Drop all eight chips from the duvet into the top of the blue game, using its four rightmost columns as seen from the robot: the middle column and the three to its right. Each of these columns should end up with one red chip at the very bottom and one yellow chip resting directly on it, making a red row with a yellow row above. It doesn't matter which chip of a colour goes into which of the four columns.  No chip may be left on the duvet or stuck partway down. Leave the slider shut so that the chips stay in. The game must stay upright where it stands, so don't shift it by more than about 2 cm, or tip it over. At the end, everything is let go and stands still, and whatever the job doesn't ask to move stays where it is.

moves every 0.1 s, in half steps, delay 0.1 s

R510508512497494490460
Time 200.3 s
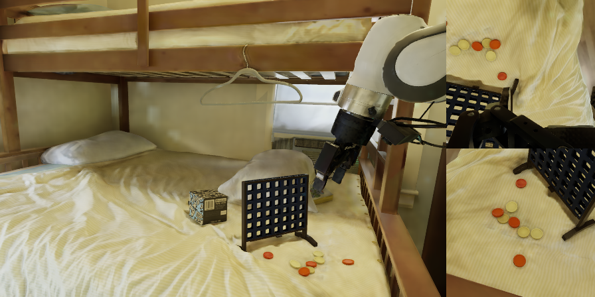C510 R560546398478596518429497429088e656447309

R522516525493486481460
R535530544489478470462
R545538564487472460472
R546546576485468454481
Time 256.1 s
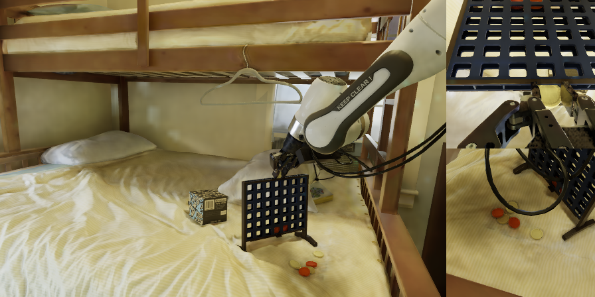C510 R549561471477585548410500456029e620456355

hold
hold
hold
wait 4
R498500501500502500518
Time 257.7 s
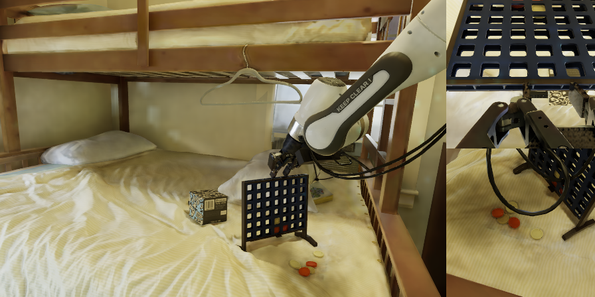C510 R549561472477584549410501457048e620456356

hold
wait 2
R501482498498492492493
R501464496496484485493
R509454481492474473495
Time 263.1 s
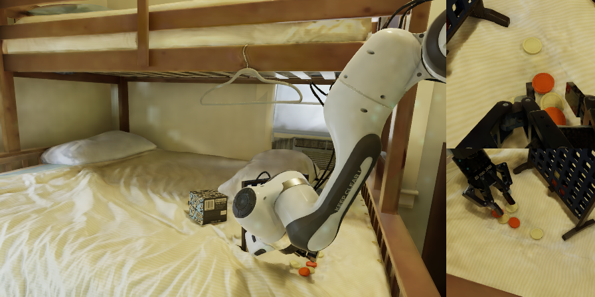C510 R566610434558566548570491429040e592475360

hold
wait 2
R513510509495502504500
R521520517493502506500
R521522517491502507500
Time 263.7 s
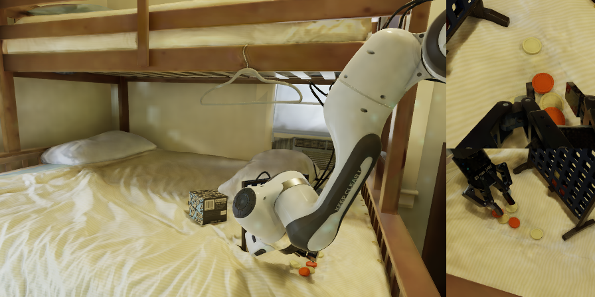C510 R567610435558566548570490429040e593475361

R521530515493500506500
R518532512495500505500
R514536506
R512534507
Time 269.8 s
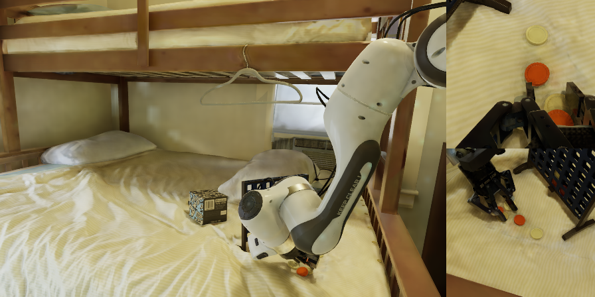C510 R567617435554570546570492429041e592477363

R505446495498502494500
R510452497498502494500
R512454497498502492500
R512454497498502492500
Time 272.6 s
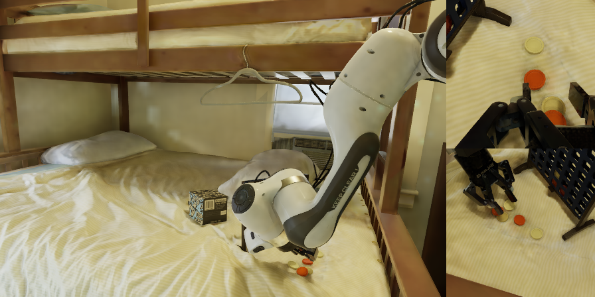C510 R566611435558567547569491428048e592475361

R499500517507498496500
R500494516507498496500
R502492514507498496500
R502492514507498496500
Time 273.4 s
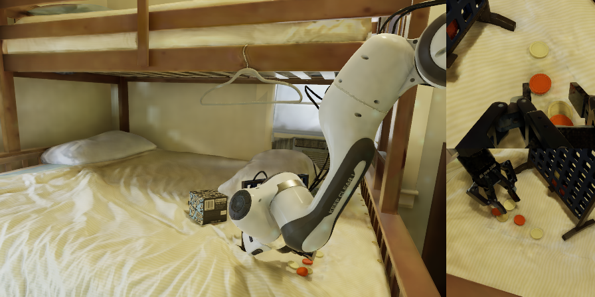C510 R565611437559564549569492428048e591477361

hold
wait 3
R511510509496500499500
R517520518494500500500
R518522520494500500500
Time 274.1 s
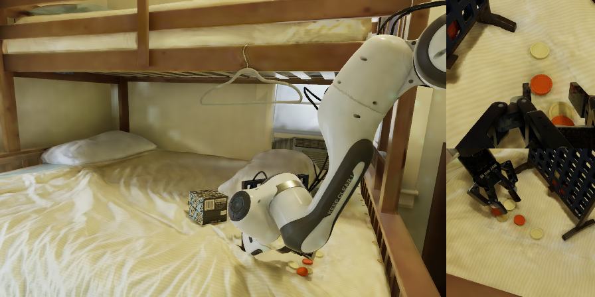C510 R566611438559563550569492428048e590478361

R519528522492498500500
R514532521492498502500
R514532519492496502500
R511528516492496502500
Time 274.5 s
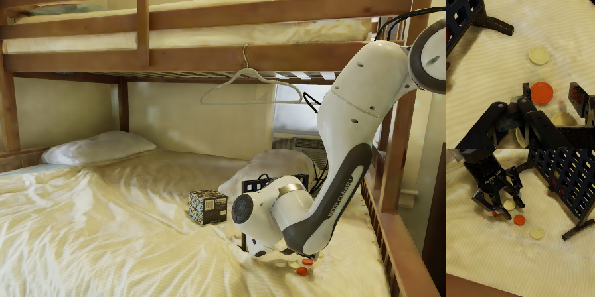C510 R569613441561562549568491427048e590480363

R506526513493496504500
R503526510493496504500
R501524510493496504500
R500526508493498504500
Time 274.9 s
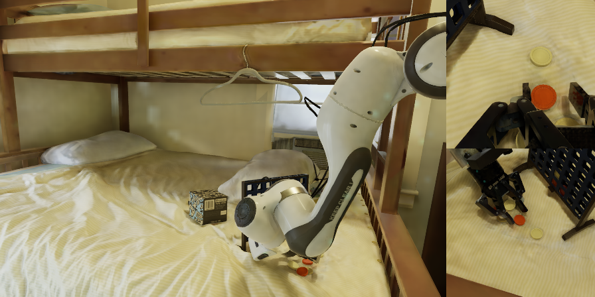C510 R571616442561562549568490428048e589481364

R500526506493498504500
R497522505495498504500
R497518505495498504500
R495514504495498505500
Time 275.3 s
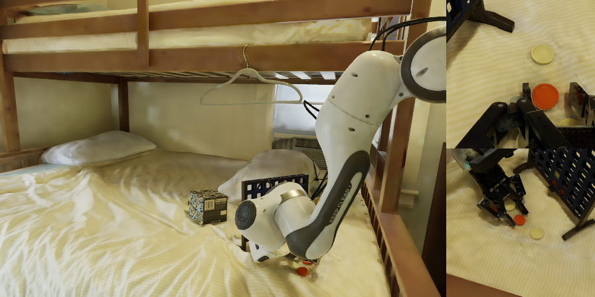C510 R571618442561562549568489428048e589482365

R495512504495498505500
R497510503495498505460
R497510503495498505460
R499508502495498504460
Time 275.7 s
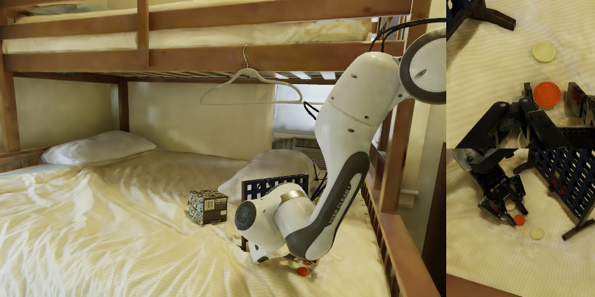C510 R571619442560563549569490428040e589483365

R501506502497498503465
R501504498496498501471
R499504496496498501471
R499504496496500501471
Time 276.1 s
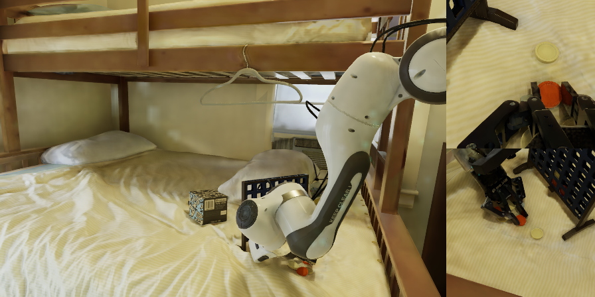C510 R571619443560564549569490428030e589483366

R501504496
R501502496
R501502496
R501502496
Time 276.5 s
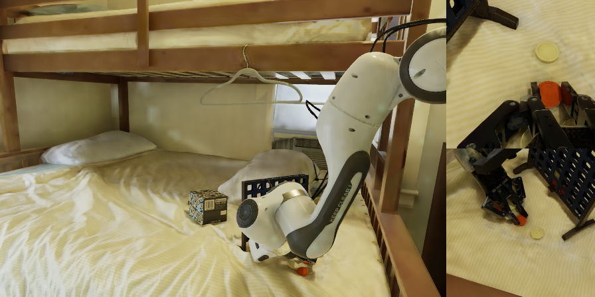C510 R571619443559565548569489429030e590483366

R500502494
R500502494
R500502494
R500502494
R501502496
R500502494
R500502494
R500502494
R501502496
R501502496
R501502496
R501502496
R501502496
R501484496502508508490
R501468496504518515490
R500446500509528526490
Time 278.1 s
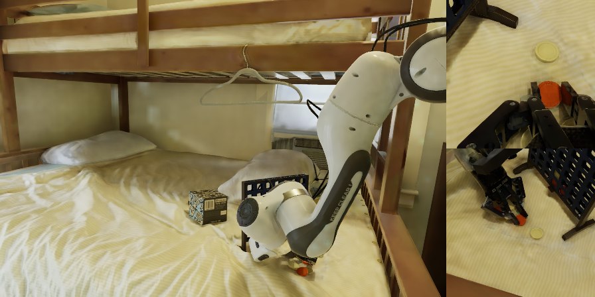C510 R571619443559566547569490428030e590482366

R502426506513536532490
R506408513516542535490
R511398516518544534490
R511398518518544534490
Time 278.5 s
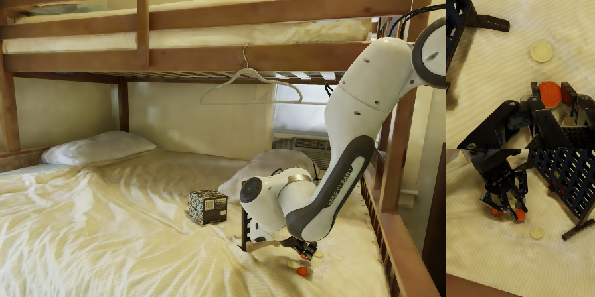C510 R569613443554574539556503417030e595477365

R513400515518544534490
R513404515516544535490
R513408515516544535490
R513408517516546535490
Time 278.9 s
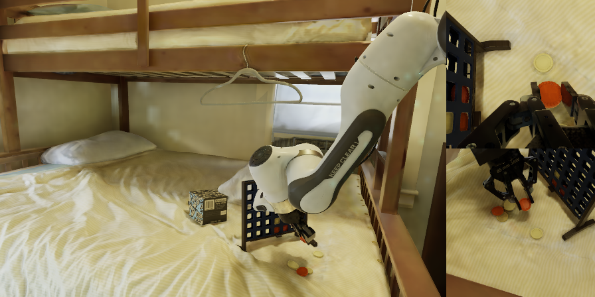C510 R569602446547582533536517408030e603469363

R513410517516546535490
R513412517516546535490
R511412518515546533490
R512414520515546533490
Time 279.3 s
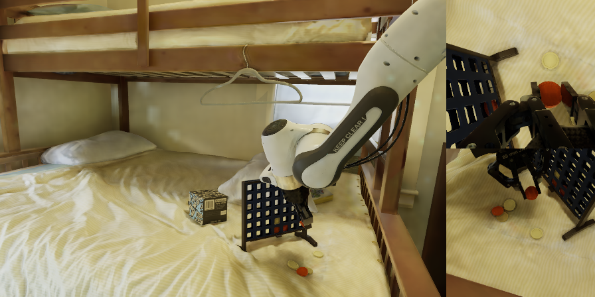C510 R569591450537588530511528404030e610463360

R512414520515546533490
R512418522514544534490
R513418523514544534490
R513420525514546534490
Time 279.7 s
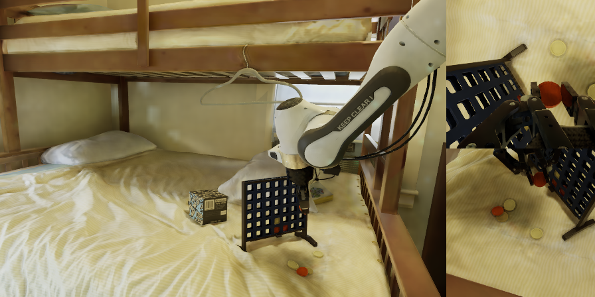C510 R568582453527592529488533406030e615458358

R513422525514546534490
R511424526512546534490
R509426526511546532490
R510428528511544532490
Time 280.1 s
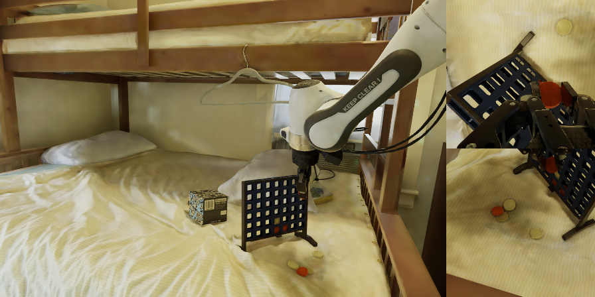C510 R567570459513594531459533415030e621455354

R508430529511544532490
R507432531510544535490
R505434534510544535490
R504438536510544535490
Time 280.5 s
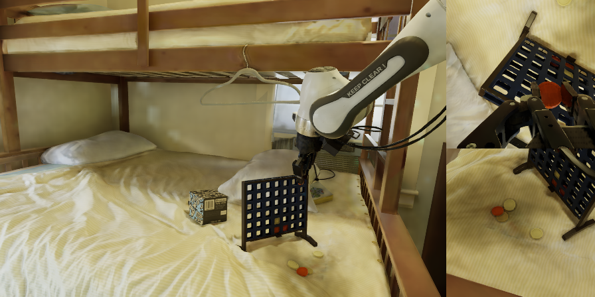C510 R566561466501594535436528428030e624453352

R501442539509544533490
R498454544507544533490
R494462545507542531490
R496474537505532524490
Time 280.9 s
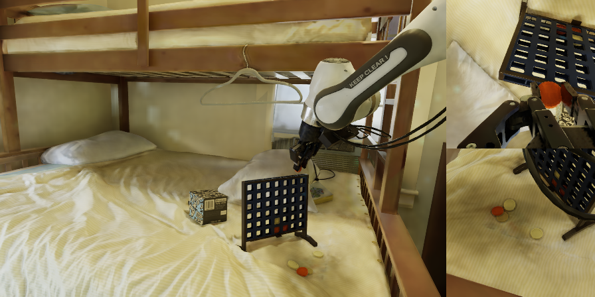C510 R566553473491591541418517445030e626452351

R495496533503526518490
R493512527502522514490
R492524525501520512490
R494530522501518510490
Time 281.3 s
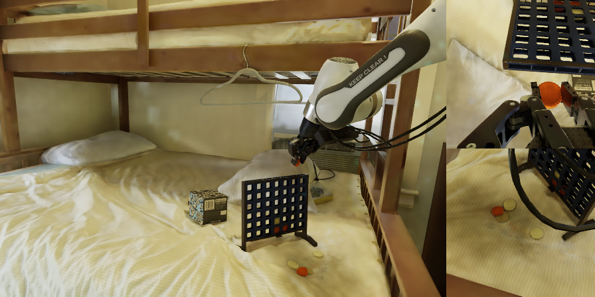C510 R565551477486588546410508456030e626453352

R496524516500514506490
R497522511499512504490
R498520507499510502490
R499522502499510504490
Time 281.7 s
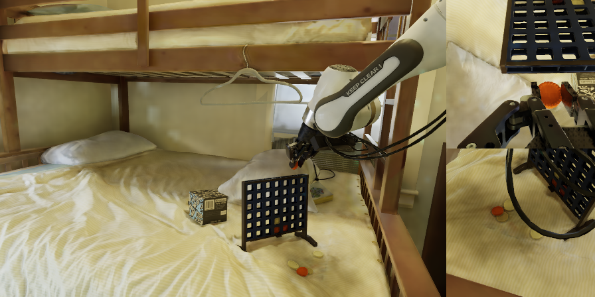C510 R564554479484586548407504462030e625454354

R501524502499510504490
R500522500499508502490
R500516500498506499490
R498510501
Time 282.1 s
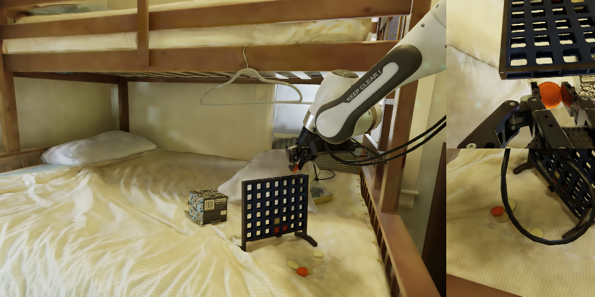C510 R564556480483585550406501466030e624454355

R498504501
R498504501
R498504501
R498504501
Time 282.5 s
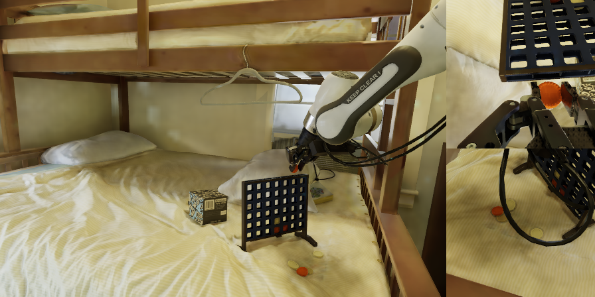C510 R564557480483585550406501467030e624454355

R498504501
hold
hold
R501498504
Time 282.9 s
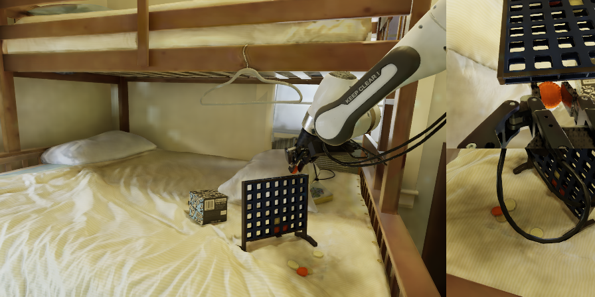C510 R564558479484586549406502467030e624455355

R501498504
hold
hold
hold
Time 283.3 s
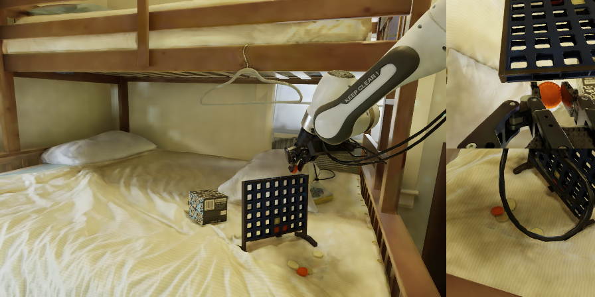C510 R564557480485586549406502467030e623455356

hold
R499504498
R501508498
R501512498
R501516498
R501516498
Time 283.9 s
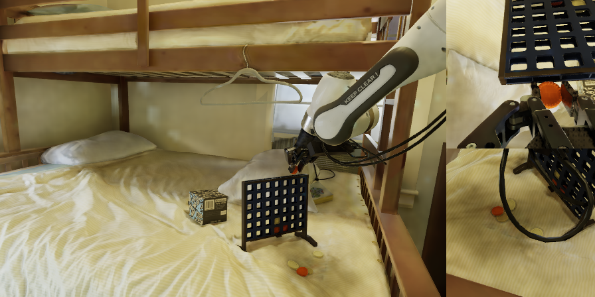C510 R564558480486586549406503467030e623455356

R501516498
R499510498
R500506500
hold
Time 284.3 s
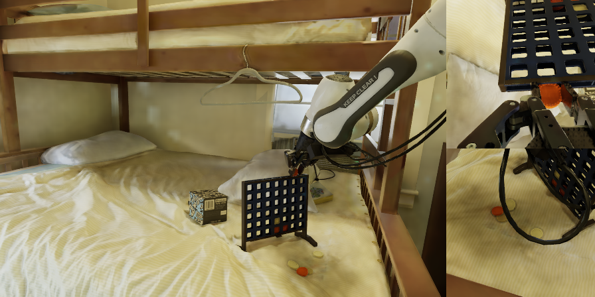C510 R564561479486587548406503467030e623456357

hold
hold
hold
hold
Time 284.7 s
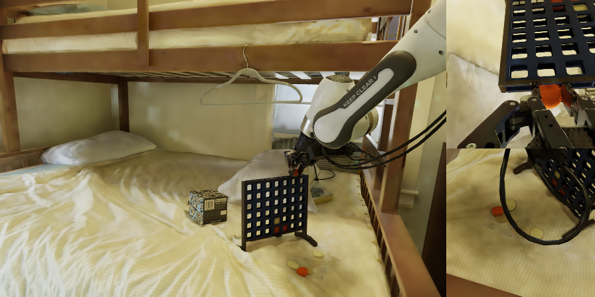C510 R564561480486587548406503467030e622456357

hold
R501500496
R501500496
hold
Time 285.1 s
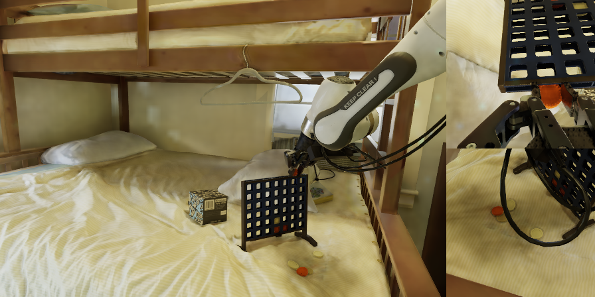C510 R564561480485586549406502467030e622456357

hold
hold
hold
R501498498498500501518
R501498498498500501518
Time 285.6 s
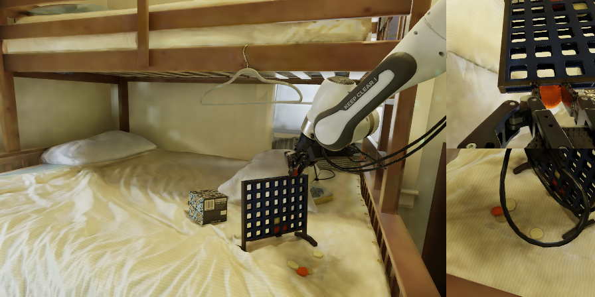C510 R564561480485586549406502467030e622456357

R501498498498500501518
R501498498498500501511
hold
hold
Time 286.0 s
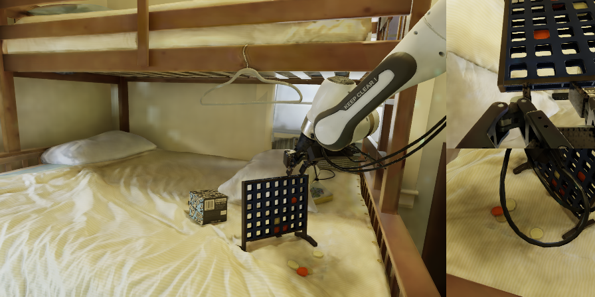C510 R564561480485586549406502467048e622456357

hold
hold
hold
hold
